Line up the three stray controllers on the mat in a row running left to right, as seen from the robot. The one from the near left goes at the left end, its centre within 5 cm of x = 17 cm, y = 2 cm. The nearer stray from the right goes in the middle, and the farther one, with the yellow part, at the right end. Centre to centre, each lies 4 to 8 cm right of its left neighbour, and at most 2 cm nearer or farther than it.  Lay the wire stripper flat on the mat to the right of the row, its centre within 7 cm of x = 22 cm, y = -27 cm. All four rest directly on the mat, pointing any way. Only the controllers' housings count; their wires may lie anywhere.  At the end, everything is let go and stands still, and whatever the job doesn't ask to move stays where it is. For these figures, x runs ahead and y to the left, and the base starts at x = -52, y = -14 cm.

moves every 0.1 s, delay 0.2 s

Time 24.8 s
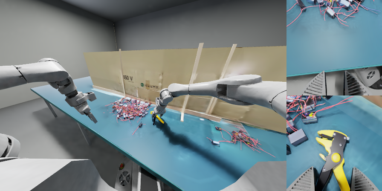C526 R530638408491592539598502518073e594538319 L407608363513598518582500443037e381504274 E500527

R501501500500500499489
R501501500500500500489
R502500500500500500489
R502500500500500499489
R501500500500500499489
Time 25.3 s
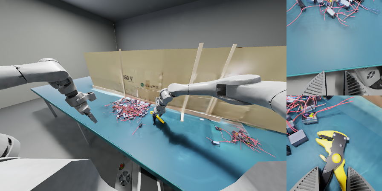C526 R530638408491592539598502518051e594538319 L407608363513598518582500443037e381504274 E500527

R501501500500500500489
R501501500500500500489
R501500500500500500489
R501500500500500500489
R501501500500500500489
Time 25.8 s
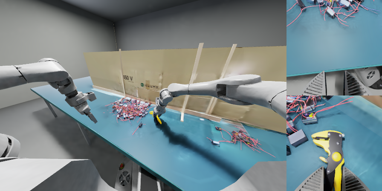C526 R530638408491592539598502518030e594538319 L407608363513598518582500443037e381504274 E500527

R501500500500500500489
R500500500500500500495
R500500500500500500495
R500494500500500500495
R500487500500500500505
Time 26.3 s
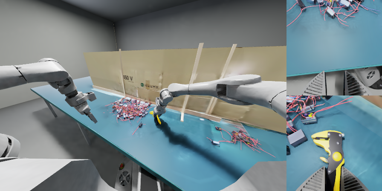C526 R531638408491592539598502518029e594538319 L407608363513598518582500443037e381504274 E500527

R498475501
R495465502
R495468503
R496474502
R496485501
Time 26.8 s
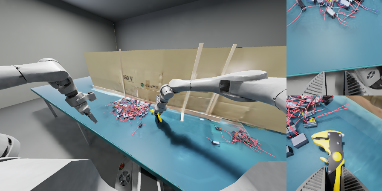C526 R532629408493592539598500518029e596534320 L407608363513598518582500443037e381504274 E500527

R495492502e500491501
R495495501e500493501
R495494502
R495496501
R495497501
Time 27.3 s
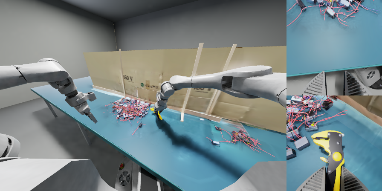C526 R532626408493592539598500518029e596530320 L407608363513598518582500443037e381504274 E500527

R496497501
R497497501
R498498500
hold
hold
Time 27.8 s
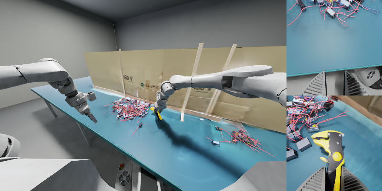C526 R531625408492592539598501518029e596530320 L407608363513598518582500443037e381504274 E500527

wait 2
R503500495500496500490
R507500490500492500490
R519501479500484499490
R527503468500478499490
R536503457499472499490
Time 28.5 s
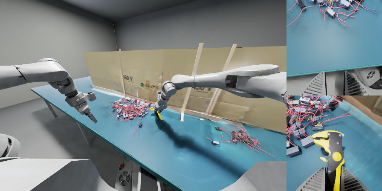C526 R532624404485591538595502531029e602529316 L407608363513598518582500443037e381504274 E500527

R539502452499469499490
R540503451499470498490
R526502468499482499490
R526501467499481500490
R533502458500472499490
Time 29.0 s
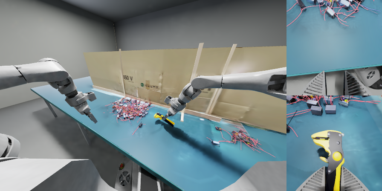C526 R546625385470591528571501571029e619527301 L407608363513598518582500443037e381504274 E500527

R537501449499468500490
R533506454500470501490e520510456
R530513460500473501490e514513464
R520524468499482500490
R514528480499489500490
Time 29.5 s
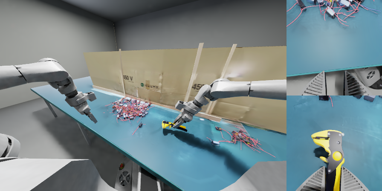C526 R562626363460591509523500597029e629528283 L407608363513598518582500443037e381504274 E500527

R508526488499495500490
R505523493
R503517496
R503513497
R503509497499500499540
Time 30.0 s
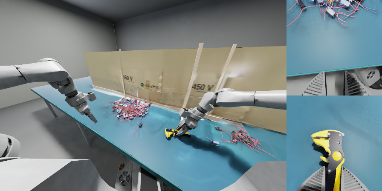C526 R565635359459591505514501599029e631531279 L407608363513598518582500443037e381504274 E500527

R502506496499500499540
R502505496499500499525
R503505497499500499505
R503505497
R503505497
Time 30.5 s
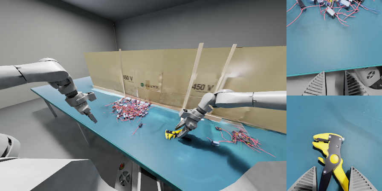C526 R565636359459591505514501599067e630532280 L407608363513598518582500443037e381504274 E500527

R502503498
R502502500
hold
hold
hold
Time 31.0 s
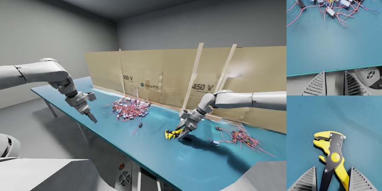C526 R565638358460592504514501599068e630531280 L407608363513598518582500443037e381504274 E500527

hold
R500494500
R500487500
R508472498500501497500
R515460498500502494500
R529462497500503488500
R542470494499504483500
R551482489497505479491
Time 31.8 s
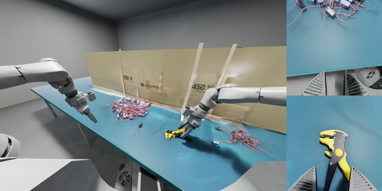C526 R573627355470595503516502599068e631529278 L407608363513598518582500443037e381504274 E500527

R556492485496505477491
R557495483495505476489
R556495483494505476494
R553495485494505478492e493478520
R551494487495505479494e491474522
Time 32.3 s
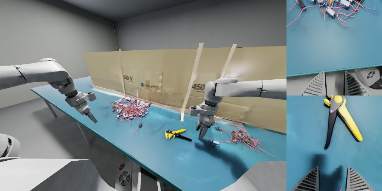C526 R603624346512599495526502597052e630523281 L407608363513598518582500443037e381504274 E500527

R542494498498503482500
R531503499498502487500
R517509497498502493500
R507510497499501497500e495495510
R502505499e496493507
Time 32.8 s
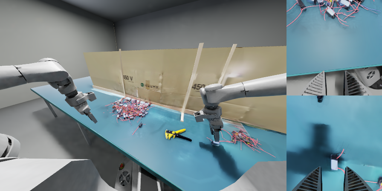C526 R623626341538592486532501595047e627517289 L407608363513598518582500443037e381504274 E500527

R500498503
R498498502
R498499500
R498499500
R498499500
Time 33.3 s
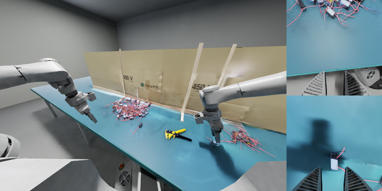C526 R623627341539591486532501595047e626516291 L407608363513598518582500443037e381504274 E500527

hold
hold
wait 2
R505505500500498500500
R510511500500497500500
R511518500500497499500
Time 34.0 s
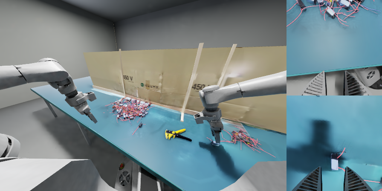C526 R623628341538591486531501595047e626516291 L407608363513598518582500443037e381504274 E500527

R508522499e499504502
R504521497e498503505
R502516497
R500512497
R499508498
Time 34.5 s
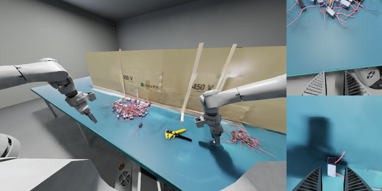C526 R627636341540591488529501596047e626518291 L407608363513598518582500443037e381504274 E500527

R500505499500500500460
R500502499500500500460
R500501499500500500475
R500501499500500500484
R500501499500500500484
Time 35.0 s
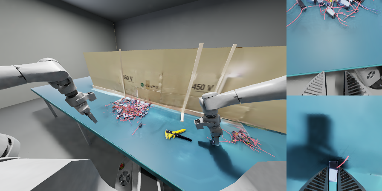C526 R627638341540591488528501596016e626519292 L407608363513598518582500443037e381504274 E500527

R500501499500500500484
R500494499
R500488499
R501476501
R501468503
R500471505e500475497
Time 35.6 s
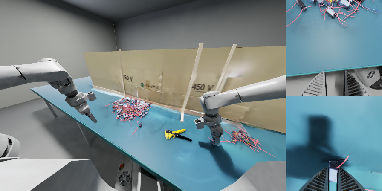C526 R626635340539591487529502596016e626518291 L407608363513598518582500443037e381504274 E500527

R500477505e498477499
R500486506
R500494504
hold
hold
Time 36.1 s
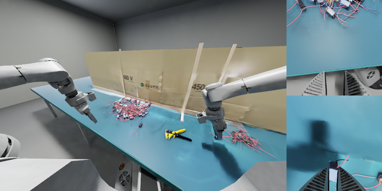C526 R627625341540591488529500596016e626509290 L407608363513598518582500443037e381504274 E500527

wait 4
R493499501500498500490
R486497503500496500490
R470496510500490500490
R458498513500486500490
R446500514500483500490
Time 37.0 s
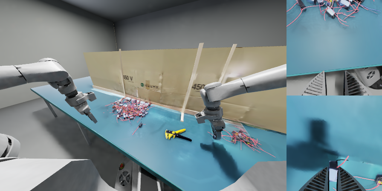C526 R622624342540591490524501597016e624508292 L407608363513598518582500443037e381504274 E500527

R439501515499481500490e472493535
R437503515499480499490e467493537
R436502518500479499490
R437503516500479500490
R436502516499479500490
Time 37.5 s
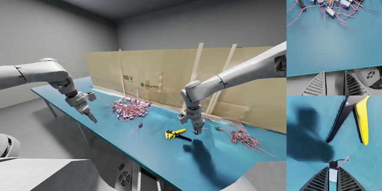C526 R589623351541591505488500599016e610505308 L407608363513598518582500443037e381504274 E500527

R434502517500479500490
R434502519500479500490
R434502518500479499490
R433501519501479500490
R433501518500479500490
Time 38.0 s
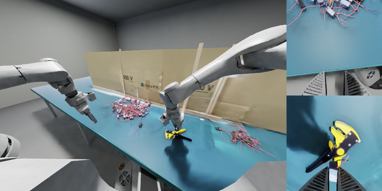C526 R557623360537591518454501589016e591504321 L407608363513598518582500443037e381504274 E500527

R433501518500479500490e457497510
R432501519500479500490
R431500520501479501490
R438510517501481501490
R445520513500483500490
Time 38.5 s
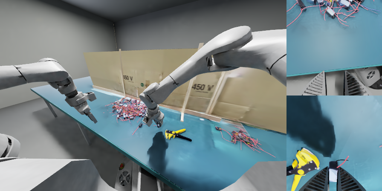C526 R524623369527591530425501566016e571505326 L407608363513598518582500443037e381504274 E500527

R459525508500488500490
R473527505500493500490
R488524502500497500490
R495519500
R499513501
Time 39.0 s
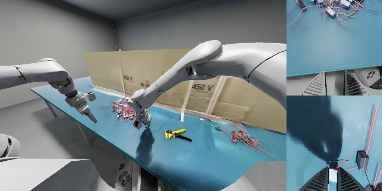C526 R507634373522591535414501551016e559512328 L407608363513598518582500443037e381504274 E500527

R499508502
R499504502500500500522
R499501503500500500521
R499501502500499500517
hold
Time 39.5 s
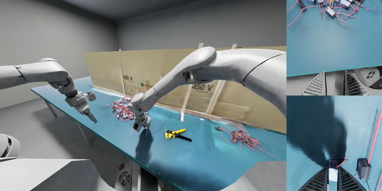C526 R506638373522591534414501551026e558515328 L407608363513598518582500443037e381504274 E500527

hold
hold
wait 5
R501492500
R501485500
R510469500501503500500
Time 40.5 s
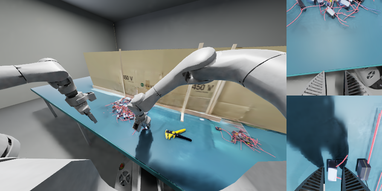C526 R506638374521591534414501551035e559515328 L407608363513598518582500443037e381504274 E500527

R517456500500506501500
R535459502501511501500
R549467502501514500500
R561481501500516500500
R567491502500517500500
